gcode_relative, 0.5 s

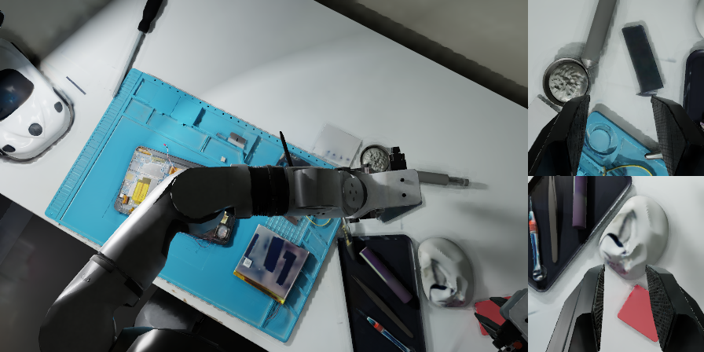R 268 -298 108, 18 56 -81, 94 -33 -1, 27. L 352 -93 71, 39 -38 -84, -81 -58 -11, 42. Camera 153 0 861, 17 9 -98, 49 -87 0

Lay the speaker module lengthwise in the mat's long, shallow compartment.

T1 G91 G1 X0.0 Y0.0 Z0.0 A0.0 B0.0 C0.0 S27.1
T2 G91 G1 X0.3 Y-17.6 Z-13.1 A-6.5 B-1.4 C4.5 S43.7
